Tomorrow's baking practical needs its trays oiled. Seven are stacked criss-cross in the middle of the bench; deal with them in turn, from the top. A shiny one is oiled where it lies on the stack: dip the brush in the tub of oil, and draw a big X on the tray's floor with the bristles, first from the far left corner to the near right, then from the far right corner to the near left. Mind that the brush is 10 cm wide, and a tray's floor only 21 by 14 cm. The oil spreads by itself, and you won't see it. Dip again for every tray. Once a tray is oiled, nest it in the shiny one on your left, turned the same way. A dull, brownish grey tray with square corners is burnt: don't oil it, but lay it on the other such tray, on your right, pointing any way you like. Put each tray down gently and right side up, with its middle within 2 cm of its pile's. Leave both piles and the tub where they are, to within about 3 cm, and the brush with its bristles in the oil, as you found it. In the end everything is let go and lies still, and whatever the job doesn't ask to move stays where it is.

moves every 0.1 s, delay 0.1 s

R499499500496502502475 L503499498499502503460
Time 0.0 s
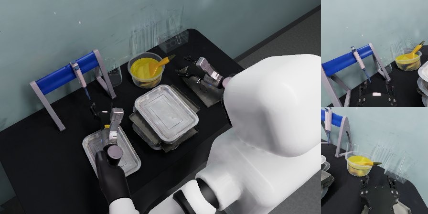C557 R526747472420511560553466577070e639721384 L438743411474508596590537521070e480717275

R498499499493503505475 L506499497498505506460
R496497498490505508485 L511499495496508510469
R495498498487506509500 L514499493495510513488
R494496497486506510500 L515498492495511514500
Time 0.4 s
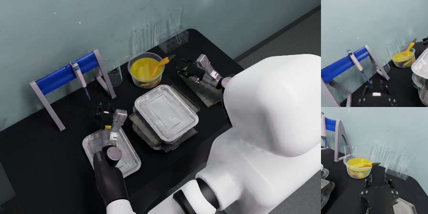C557 R525747473423512563560479577045e637722382 L441742409481509598587548512028e478715273

R495496497486507510500 L514499491494511514500
R495496497486507510500 L514499491494511514500
R494497497486506510500 L514498492495511514500
R495496498486506510500 L515497492495512514500
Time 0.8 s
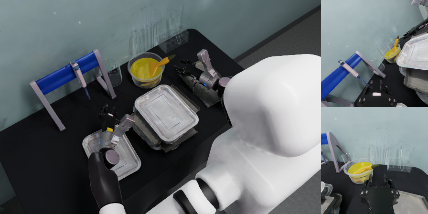C557 R524746472428515567568504573045e633726378 L447742406495515599576565494027e473709269

R495496497486506510500 L514496492495511514500
R495496497486507510500 L513496493495511514500
R495497497486507510500 L515496493495512514500
R494496497487506510500 L514495493495511514500
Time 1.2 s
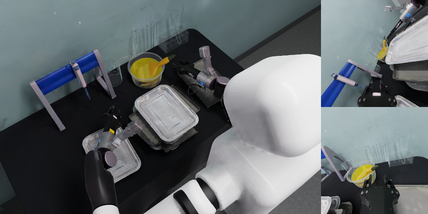C557 R522745471432520570573529562045e628728373 L453741403507523597559578477027e468704266

R495496498486506510500 L514496492495511514500
R495496498486506510500 L514496492495511514500
R495496498487507510500 L514496493496511514500
R495496498487507509500 L514496493496511514500
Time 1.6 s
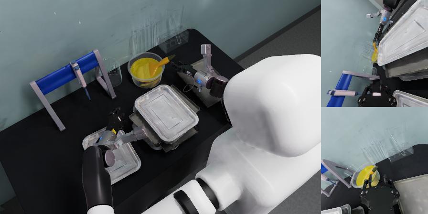C557 R520744471435525572572550547045e622731369 L459740400517533593537585463027e465698264

R494495498487506509500 L514497493495511514500
R495494499489505508500 L514495493495511514500
R495495499490504508500 L514495493495511514500
R496496499492504507500e495500502 L514496493495512514500
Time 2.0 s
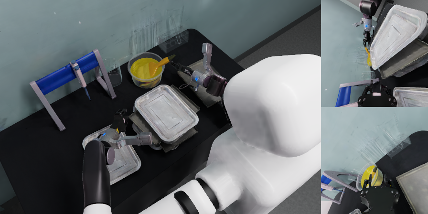C557 R519743470438531572569566531045e615732365 L465739396523544587512587452027e462693263

R497496500493504506500e499499505 L514496493496512514500
R497496500494503504500 L514495493496511514500
R497496500495502504500 L515495492495511514500
R497496499495502504500 L515495493495511514500
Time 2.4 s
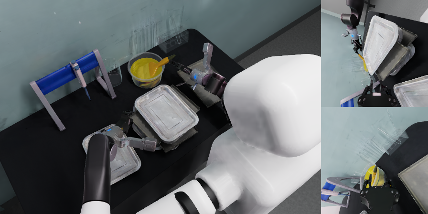C557 R518743469439534572565574520045e613732366 L471738393527556578486583446027e460689264

R498497500495503503500e501499506 L514495493496511514500
R497496500496502503500e504498509 L514495493496512514500
R498496500498501502500 L514496493495512514500
R499497500498501502500 L513495495496510513500
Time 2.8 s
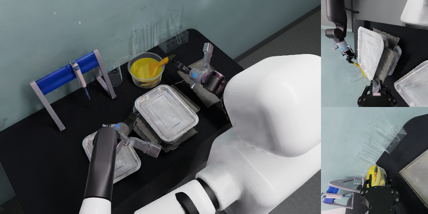C557 R517742469440536571562577512045e613732367 L476737390526567569460573444027e458687265

R498498499498501502500 L513495496497509511500
R499498500498501502500e505498507 L511496496498508509500
R499498500e508498510 L506497499499504504500
R500498501 L505498499499503503500
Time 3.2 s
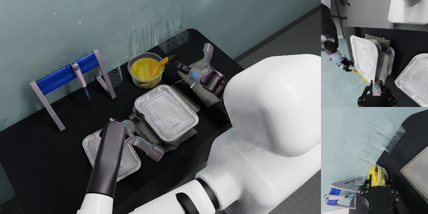C557 R517742469440537571560580509045e613731368 L480736388523574563444563446027e457686268

R499498500500500500500 L506499498498504505500
R498498500499501501500 L508498498498505507500
L506498499499504504500
Re506498507 L505498499499504503500
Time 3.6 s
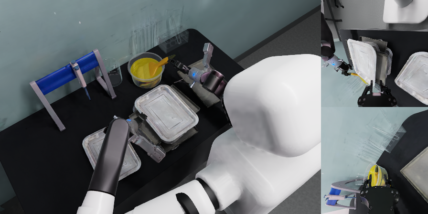C557 R516741469440537571560580508045e614731369 L482736387521578559437557448027e457687269

Re507498508 L504499498499504504500
L504498500500502503500
L503499500
hold
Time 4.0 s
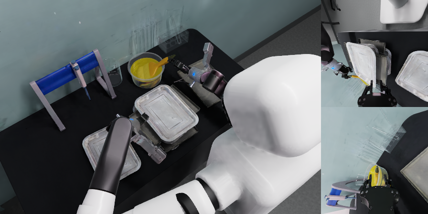C557 R516741469440537571560580508045e615731370 L484736386520579558433554449027e457687270

hold
hold
hold
hold
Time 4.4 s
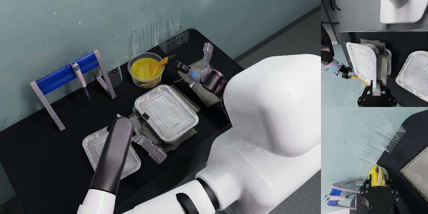C557 R516741469440537571559580508045e615731371 L484735386520579558433554449027e457687270

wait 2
R492504508500499501500
R483507517500497501500
R481508520500498501492
R482507520500500500492
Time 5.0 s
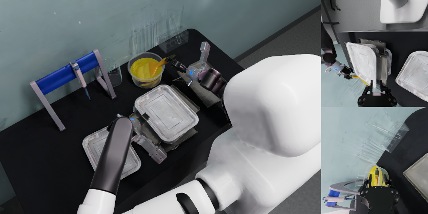C557 R512744473439537570559580509044e612730374 L484735386520579558433554449027e457687270

R487505513500500500478
R492501508500500501482
R496501504500500500468e501497508
R497500502500500500477e503497508
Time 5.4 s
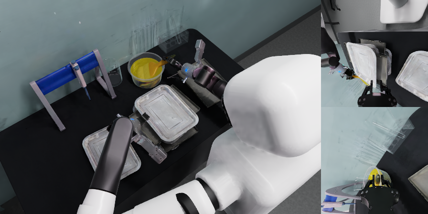C557 R508746478439537570558581509017e608728378 L484735386520579558433554449027e457687270

R499499502501500500488
R499498502500500500488
R497493504501496499488
R496487506502493498490
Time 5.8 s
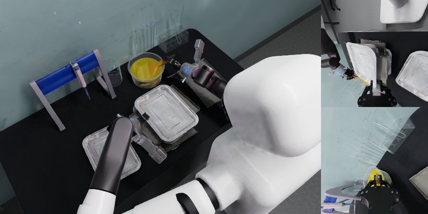C557 R507746479438537569559580509012e608727381 L484735386520579558433554449027e457687270

R494479512503489496490
R491473515504485495490
R491469518505484496490
R492470517505485496490
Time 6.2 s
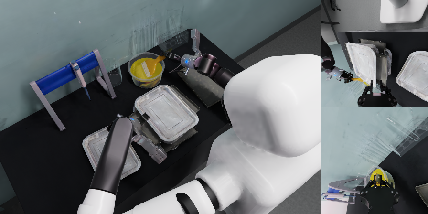C557 R504739482429540558561576523012e609722390 L484735386520579558433554449027e457687270

R491472514505485495490
R490472512504484495490
R489473511504484495490
R489473511505485495490
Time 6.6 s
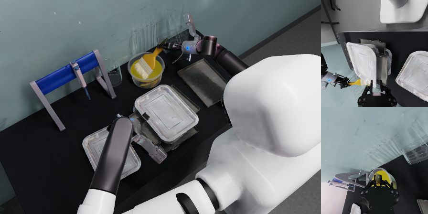C557 R500730486420543541559570541012e608712402 L484735386520579558433554449027e457687270

R489475508504485495490
R489476507504485495490
R491479506504487496490
R493482504503490497490
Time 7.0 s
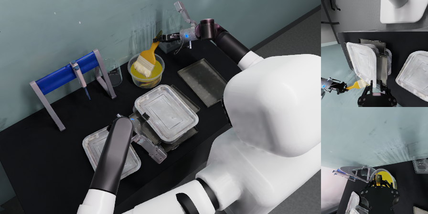C557 R495723487416548525552563557012e604700412 L484735386520579558433554449027e457687270

R496497502502495499490
R498510502
R500525499
R499531498
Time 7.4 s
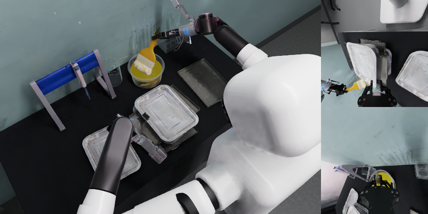C557 R494722489415548521550560562012e602694415 L484735386520579558433554449027e457687270

R499527497
R499519498
R498501498
R498487498
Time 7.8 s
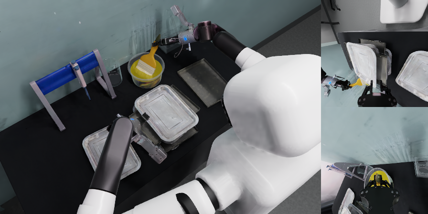C557 R494732489415549521550560562012e601695414 L484735386520579558433554449027e457687270

R498468498
R499457500
R498451501
R498451500
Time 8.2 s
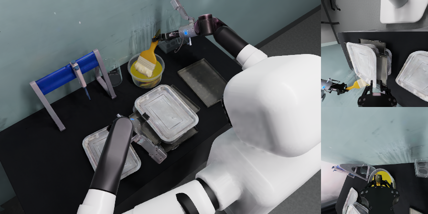C557 R494721488416550520550560562012e602694415 L484735386520579558433554449027e457687270

R500465485500497501490
R501478471499494502490
R503490464499493502490
R503497479499497501490e517504500
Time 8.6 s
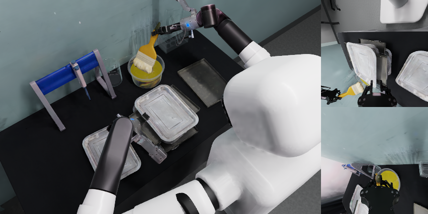C557 R494709481414549515546561564012e605694415 L484735386520579558433554449027e457687270

R502495478499497501490e518501501
R505493471500495500490
R503490463499493501490
R502496478499496500490
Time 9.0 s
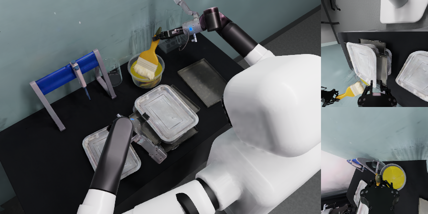C557 R495706470413548509542563565012e611696415 L484735386520579558433554449027e457687270

R502496479500496501490e516497502
R503495469499494502490e522497502
R505498464499493500490
R504500464499494500490
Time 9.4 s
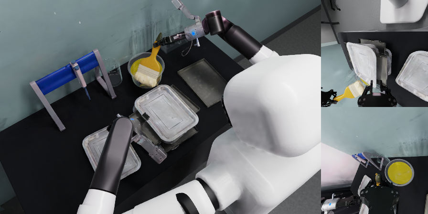C557 R496704458412547502536565567012e617697414 L484735386520579558433554449027e457687270

R504502462499495501490
R504502465499495501490e520499498
R503502477499497501490e517493502
R504503483
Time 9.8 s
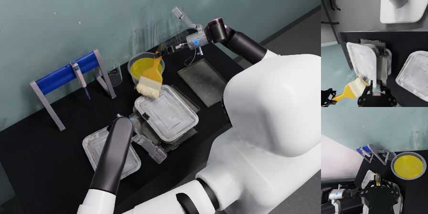C557 R498705445412546495531566568012e623699413 L484735386520579558433554449027e457687270

R503501482
R503504480
R502503484
R502502488500499500490e508497500
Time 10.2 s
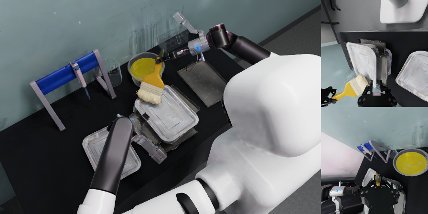C557 R499707438412547495531566569012e627699412 L484735386520579558433554449027e457687270

R502501490e507495501
R502500492
R501499492
R501501491
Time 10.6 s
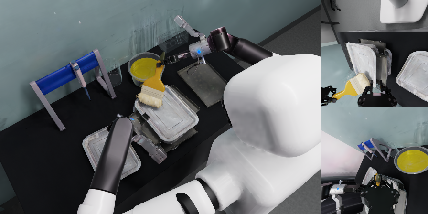C557 R500707435412547495531566569012e630698412 L484735386520579558433554449027e457687270

R501502491
R500501493
R500500496
R500499498
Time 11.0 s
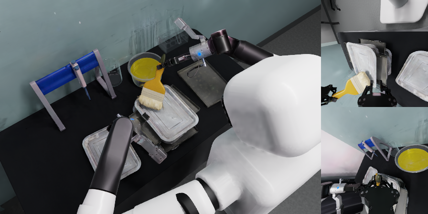C557 R500708433412547495531566569012e631699411 L484735386520579558433554449027e457687270

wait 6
R501510501499501499490
R502521503497502498490
R510517500498502498490
R518508496
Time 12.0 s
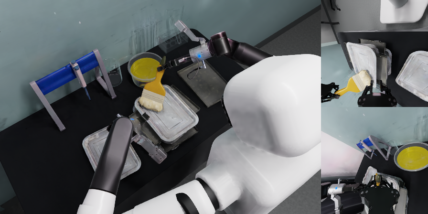C557 R501712433412547495532567567012e633699410 L484735386520579558433554449027e457687270

R527503491
R533503489
R530503491
R531503491
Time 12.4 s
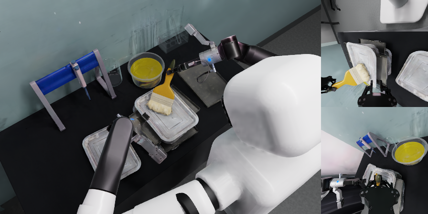C557 R511712429412548495533567567012e643697407 L484735386520579558433554449027e457687270

R534503489
R530504491
R531505491
R534503489
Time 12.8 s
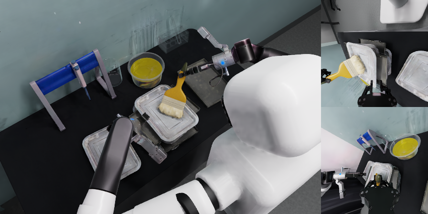C557 R523712425412547495532567567012e656690403 L484735386520579558433554449027e457687270

R524505493
R516506496
R513503495
R502491507
